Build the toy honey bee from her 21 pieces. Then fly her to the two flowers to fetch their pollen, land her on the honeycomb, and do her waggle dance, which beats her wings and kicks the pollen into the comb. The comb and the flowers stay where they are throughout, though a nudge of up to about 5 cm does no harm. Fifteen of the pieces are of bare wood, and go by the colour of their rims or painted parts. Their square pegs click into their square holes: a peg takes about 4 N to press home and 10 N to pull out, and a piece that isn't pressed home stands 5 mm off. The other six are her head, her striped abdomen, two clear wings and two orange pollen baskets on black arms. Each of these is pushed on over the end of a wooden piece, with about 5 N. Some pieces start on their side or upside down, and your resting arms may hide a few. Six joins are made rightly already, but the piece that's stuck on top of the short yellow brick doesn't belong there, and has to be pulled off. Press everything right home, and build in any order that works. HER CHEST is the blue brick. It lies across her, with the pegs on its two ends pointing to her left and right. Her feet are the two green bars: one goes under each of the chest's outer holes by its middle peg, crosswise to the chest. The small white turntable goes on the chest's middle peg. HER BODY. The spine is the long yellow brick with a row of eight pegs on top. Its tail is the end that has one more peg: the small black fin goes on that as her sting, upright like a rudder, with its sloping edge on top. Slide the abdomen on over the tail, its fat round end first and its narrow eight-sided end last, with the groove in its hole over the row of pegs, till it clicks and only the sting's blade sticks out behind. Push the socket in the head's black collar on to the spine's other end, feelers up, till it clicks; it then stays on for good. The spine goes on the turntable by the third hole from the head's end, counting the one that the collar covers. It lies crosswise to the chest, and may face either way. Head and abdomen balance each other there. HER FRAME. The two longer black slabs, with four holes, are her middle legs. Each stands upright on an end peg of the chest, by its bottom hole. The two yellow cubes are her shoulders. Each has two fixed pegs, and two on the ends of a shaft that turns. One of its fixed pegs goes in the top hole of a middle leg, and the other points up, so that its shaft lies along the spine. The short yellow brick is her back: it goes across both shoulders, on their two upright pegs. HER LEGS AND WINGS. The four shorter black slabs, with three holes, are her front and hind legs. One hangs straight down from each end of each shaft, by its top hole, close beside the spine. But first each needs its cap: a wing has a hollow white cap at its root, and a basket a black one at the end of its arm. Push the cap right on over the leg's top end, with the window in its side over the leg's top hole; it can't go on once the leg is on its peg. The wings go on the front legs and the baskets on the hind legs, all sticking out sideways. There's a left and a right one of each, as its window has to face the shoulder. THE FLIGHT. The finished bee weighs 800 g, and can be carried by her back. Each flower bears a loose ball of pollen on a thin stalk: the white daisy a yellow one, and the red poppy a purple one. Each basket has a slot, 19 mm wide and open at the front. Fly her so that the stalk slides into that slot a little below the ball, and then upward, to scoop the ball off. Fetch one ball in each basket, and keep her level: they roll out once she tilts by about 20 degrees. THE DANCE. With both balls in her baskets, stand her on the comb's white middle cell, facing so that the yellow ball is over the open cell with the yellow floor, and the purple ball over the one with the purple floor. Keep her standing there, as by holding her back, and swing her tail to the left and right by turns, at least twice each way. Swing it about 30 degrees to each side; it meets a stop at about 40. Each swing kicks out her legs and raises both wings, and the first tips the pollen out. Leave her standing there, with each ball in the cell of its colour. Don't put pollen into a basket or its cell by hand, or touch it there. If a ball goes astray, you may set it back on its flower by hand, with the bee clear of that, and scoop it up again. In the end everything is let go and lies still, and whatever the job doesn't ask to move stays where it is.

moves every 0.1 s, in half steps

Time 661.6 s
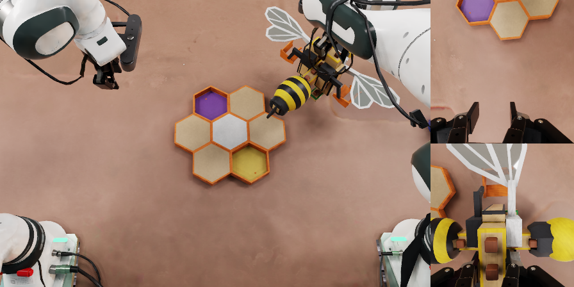C569 R578707397503600496575501567032e592604287 L436690367500600500492500400045e360591278

R562484570510528504490
R564484574510530502490
R560482576510528502490
R564480580512530500490
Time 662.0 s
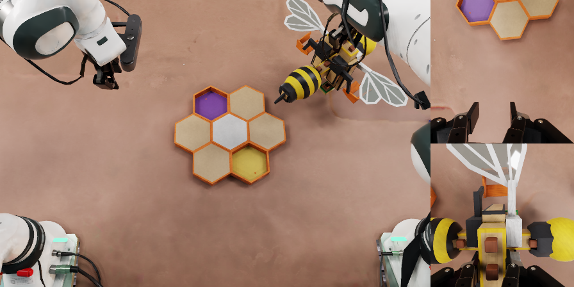C569 R589708404500600495583503556032e594605293 L436690367500600500492500400045e360591278

R568480582510530498490
R566480578510528498490
R570482580510528496490
R574484580508530494490
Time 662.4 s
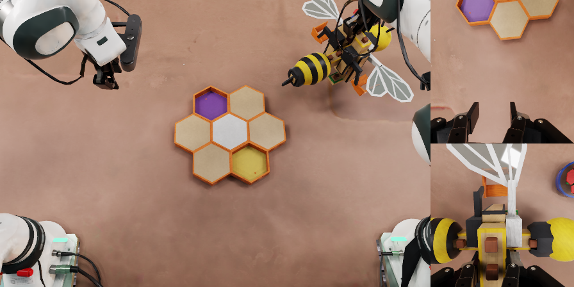C569 R600708411497600496589504545032e596606299 L436690367500600500492500400045e360591278

R572486578508530492490
R572488576506526490490
R566492570506522490490
R558492564506520490490
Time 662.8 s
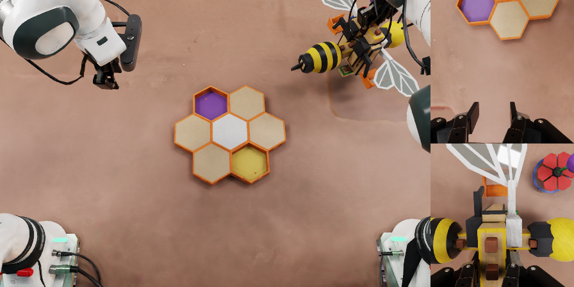C569 R610708417496600496594505534032e597608305 L436690367500600500492500400045e360591278

R548492560506518490490
R530490548506512490490
R526490544506510490490
R522492540508506492490
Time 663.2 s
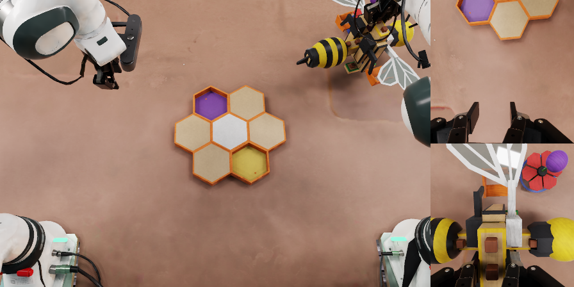C569 R615709420497600496595504530032e597610309 L436690367500600500492500400045e360591278

R522492538508506492490
R526492538508506492490
R526492538508504492490
R528492540508504492490
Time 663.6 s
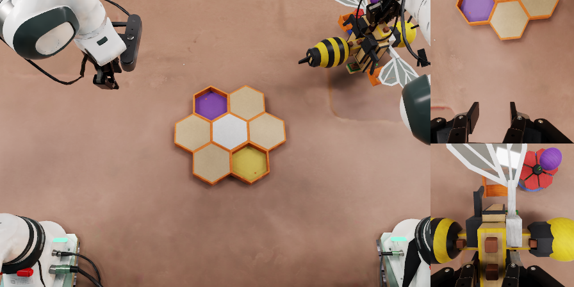C569 R618710421497600496596504528032e597611310 L436690367500600500492500400045e360591278

R528492542508502492490
R524490540508502492490
R518488538508500492490
R514488536508500492490
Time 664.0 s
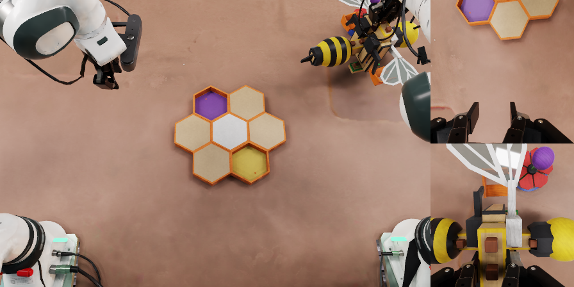C569 R620711422497600496596504527032e597612312 L436690367500600500492500400045e360591278

R510486534508500492490
R510486534508500494490
R510486534508500494490
R510486530508500494490
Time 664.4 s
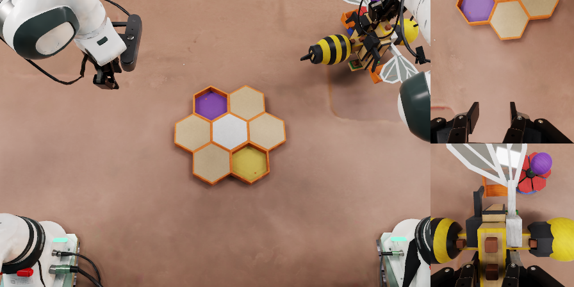C569 R620710424498600497596503527032e597612312 L436690367500600500492500400045e360591278

R510490522506500494490
R510494512504500494490
R508498506
R504500500
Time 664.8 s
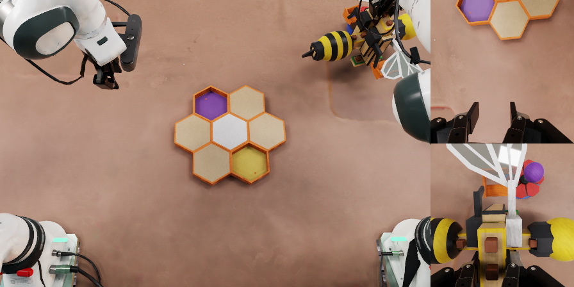C569 R621709426501600499596500527032e596614313 L436690367500600500492500400045e360591278

hold
hold
R498498496
R498498496
R496500496
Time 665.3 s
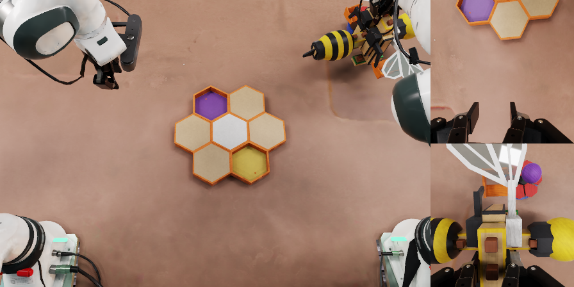C569 R621709427501600499596499527032e595614313 L436690367500600500492500400045e360591278

R498500494
R498502494
R500502494
R500502494
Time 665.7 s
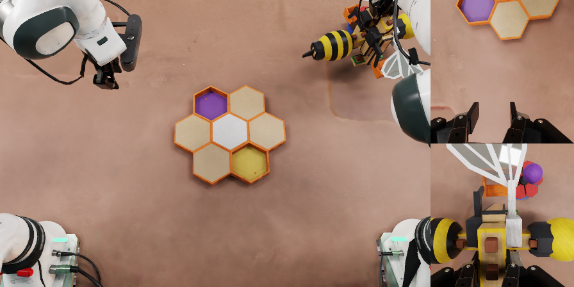C569 R621709426501600499596499527032e595614313 L436690367500600500492500400045e360591278

R500502496
hold
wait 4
R510498504500500504490
R522498510
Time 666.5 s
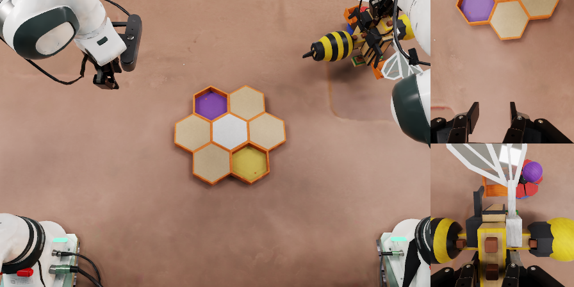C569 R621709426501600499596499527032e595614313 L436690367500600500492500400045e360591278

R534500514498500504490
R544500518
R546500520
R542500522
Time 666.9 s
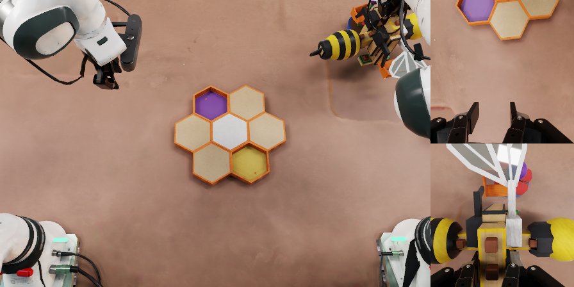C569 R628710427501600499597500526032e597614315 L436690367500600500492500400045e360591278

R538498524
R534498524
R532498524
R530500522
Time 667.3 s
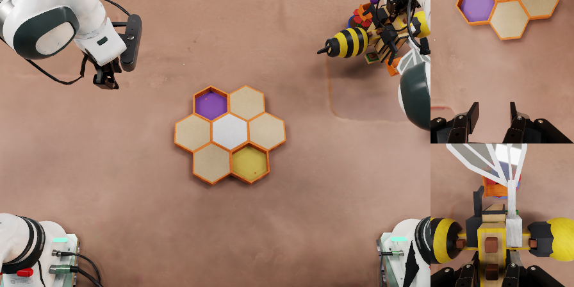C569 R634709429500600500597500526032e599614317 L436690367500600500492500400045e360591278

R520500518
R510500514
R502490512
R496482512494498502490
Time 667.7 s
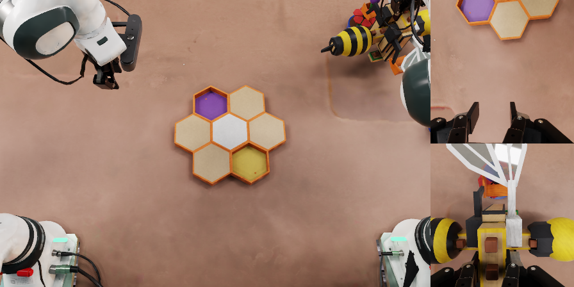C569 R636709430500600500597500526032e600614318 L436690367500600500492500400045e360591278

R496472510494498502490
R498466508494498502490
R502460508
R504456504
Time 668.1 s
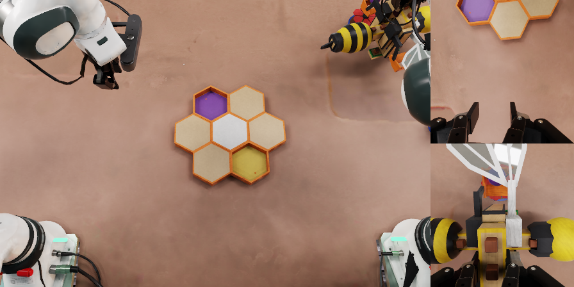C569 R635705431499600500596501526032e601614318 L436690367500600500492500400045e360591278

R504454502
R504454500
R504452498
R504452496494500498490
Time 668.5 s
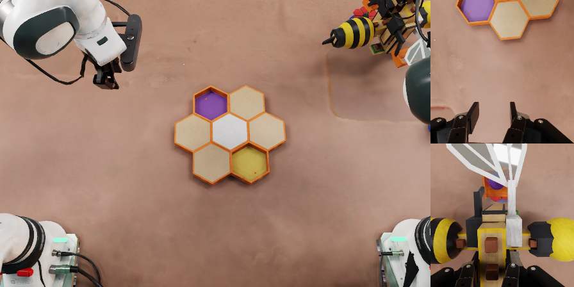C569 R635701431498600501596502527032e601614318 L436690367500600500492500400045e360591278

R504450496494500498490
R504448496494500498490
R504458494494500496490
R504468492494500496490
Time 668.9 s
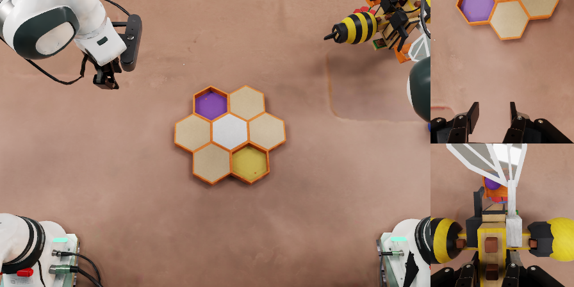C569 R635696432498600501596502527032e602613318 L436690367500600500492500400045e360591278

R504478490492502496490
R504482490492502496490
R504484490492502496490
R504484492494502496490
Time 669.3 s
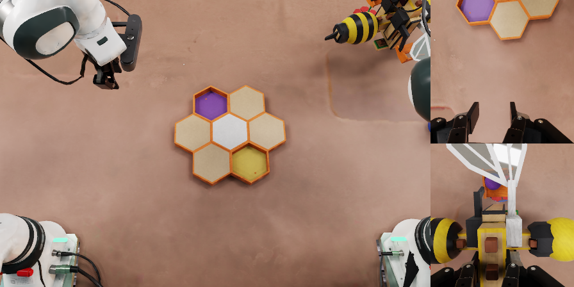C569 R636696431498600500596502528032e603612318 L436690367500600500492500400045e360591278

R502484496494502498490
R502488498
R502494500
hold
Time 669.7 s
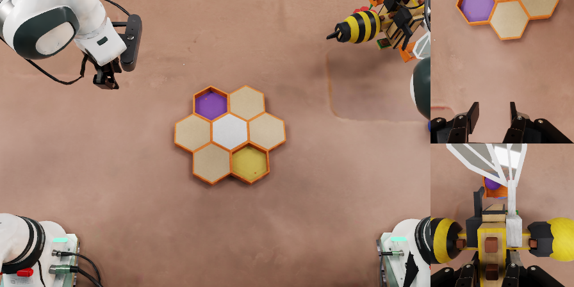C569 R636693431499600498596501527032e603612318 L436690367500600500492500400045e360591278

R500504502
R496506502
R496504500
R496502500
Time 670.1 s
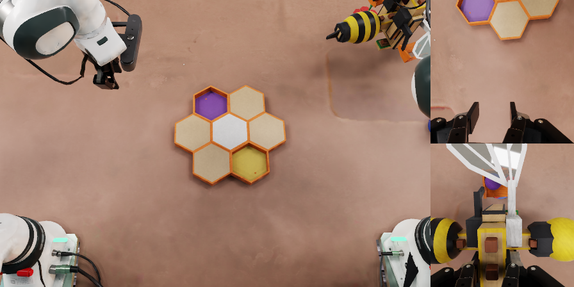C569 R636694431499600498596502527032e604612318 L436690367500600500492500400045e360591278

hold
hold
hold
R502476498
R504452498
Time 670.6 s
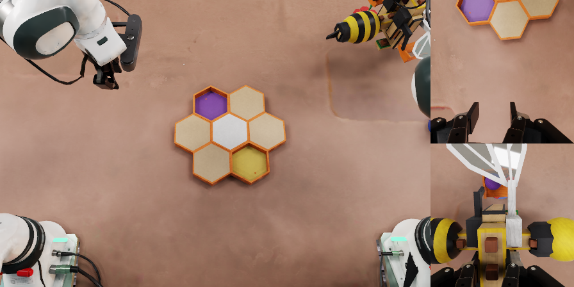C569 R636693431499600498596501527032e604612318 L436690367500600500492500400045e360591278

R518448478502510500490
R532452460502518500490
R546474436500524500490
R552500418500528502490
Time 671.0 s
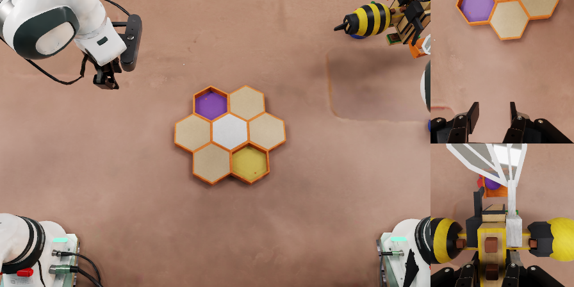C569 R641685427500600499598500518032e606609315 L436690367500600500492500400045e360591278

R548518414498528504490
R550530412500528504490
R550532418502530502490
R550530424504528500490
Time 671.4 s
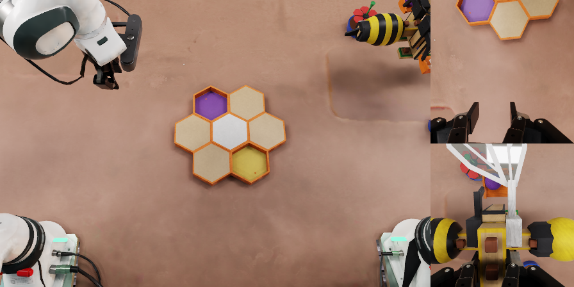C569 R650687415499600496600502503032e606605308 L436690367500600500492500400045e360591278

R552526424504530500490
R554524424506530498490
R552522428506528498490
R552522434506526498490
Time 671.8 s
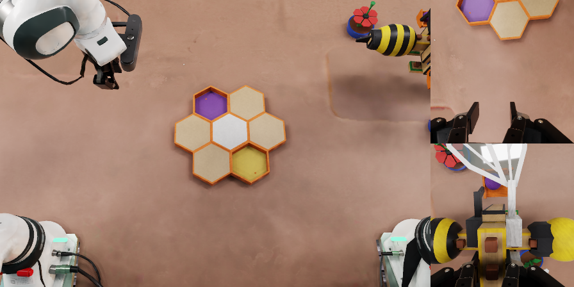C569 R658690403498600496599502488032e604602302 L436690367500600500492500400045e360591278

R548520444506524498490
R544518456508520498490
R538514466508518498490
R534510480508512496490
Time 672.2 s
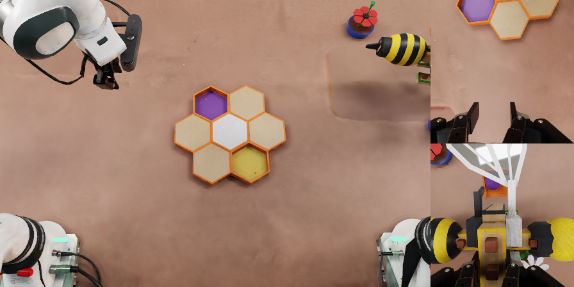C569 R665693395497600495598502479032e604601300 L436690367500600500492500400045e360591278

R528508490508508496490
R524506498510506496490
R522506500510504496490
R522504500508504496490
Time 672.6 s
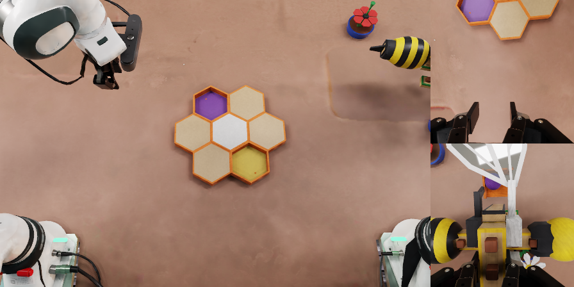C569 R668695394497600495597502476032e605601300 L436690367500600500492500400045e360591278

R524504500508502498490
R524504500508502498490
R524504502508502498490
R520502504508500498490
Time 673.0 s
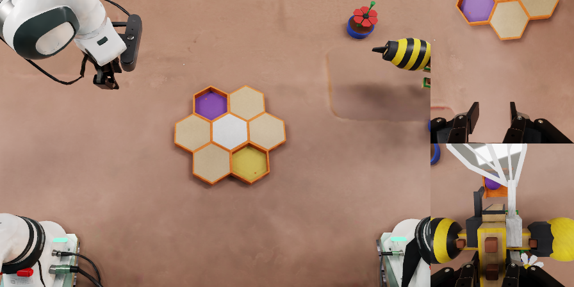C569 R670696393497600495597501474032e605601300 L436690367500600500492500400045e360591278

R514500506508500498490
R512498508508498498490
R510498508510498498490
R510498508510498498490
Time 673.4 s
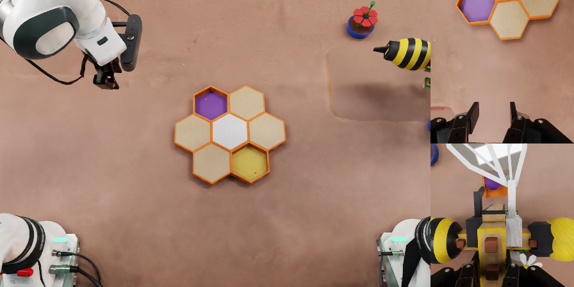C569 R671696393498600496597501474032e605601300 L436690367500600500492500400045e360591278

R508498506508498498490
hold
hold
R496500500
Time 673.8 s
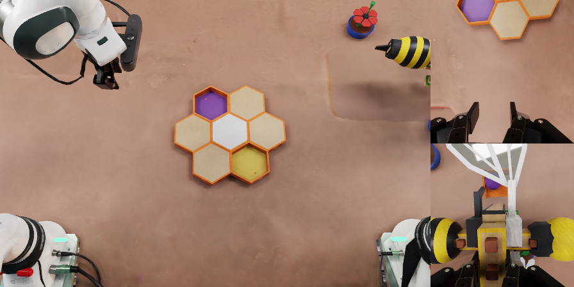C569 R672696393497600499597502475032e605601300 L436690367500600500492500400045e360591278

hold
hold
hold
R504498498
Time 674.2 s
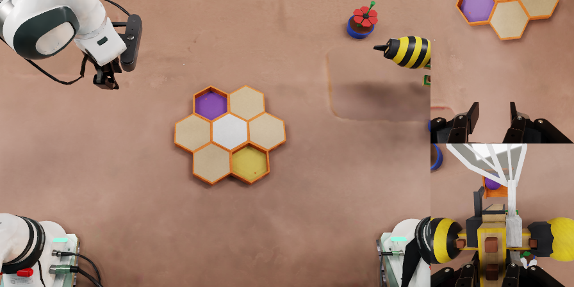C569 R671696394497600499597503475032e605601299 L436690367500600500492500400045e360591278

R506498498
R518498496
R530500494
R540500492
R550502490
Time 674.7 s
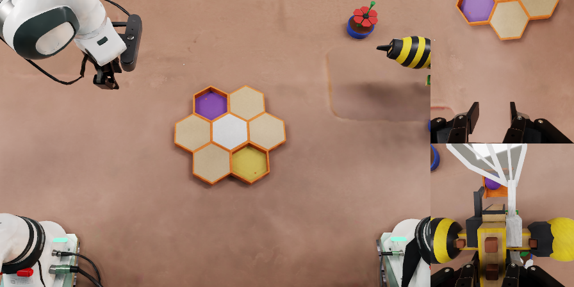C569 R674695393498600500597502475032e605601300 L436690367500600500492500400045e360591278

R552502488
R552502488
R550502488
R548502490
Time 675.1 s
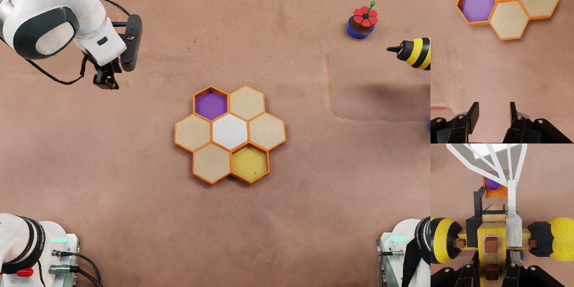C569 R680695391498600500597502474032e606601301 L436690367500600500492500400045e360591278

R542502490
R538504492
R526502496e542484500
R518502500e540484498
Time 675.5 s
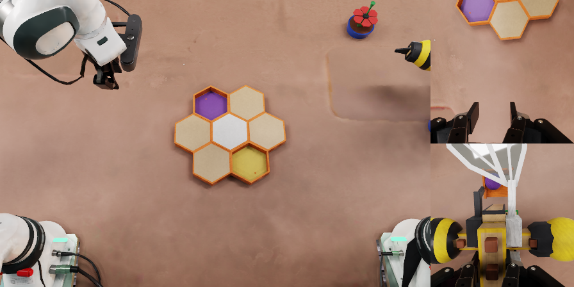C569 R686695390500600500596500473032e607601303 L436690367500600500492500400045e360591278

R508492502
R504484504
R502474506498498506490
R502464506498498506490
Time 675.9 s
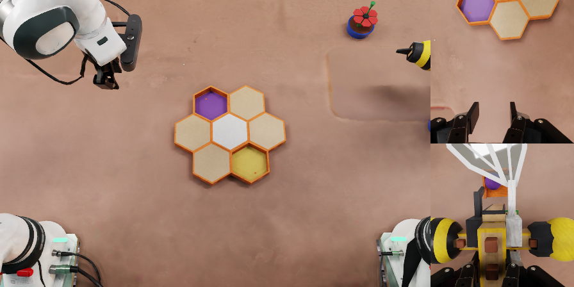C569 R686694390500600501596500473032e607601302 L436690367500600500492500400045e360591278

R500456504496498506490
R498452502496498506490
R496452500494498506490
R494452500494498506490
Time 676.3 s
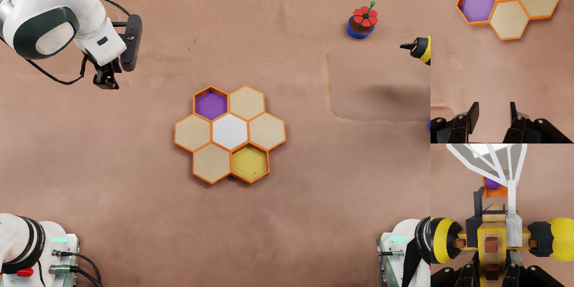C569 R687689390500600501596500474032e608601302 L436690367500600500492500400045e360591278

R496452500494498506490
R498450500496498504490
R498450500
R500450500
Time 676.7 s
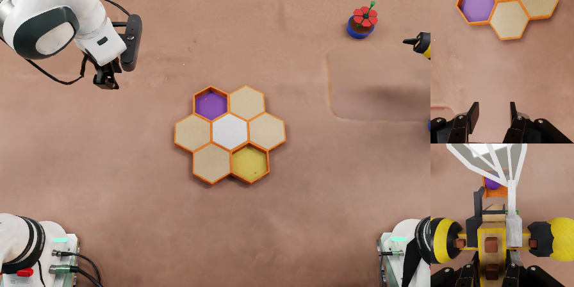C569 R686684390499600502597501474032e608600301 L436690367500600500492500400045e360591278

R500462498494500504490
R500474494492500504490
R500484494492500504490
R502488492492502504490
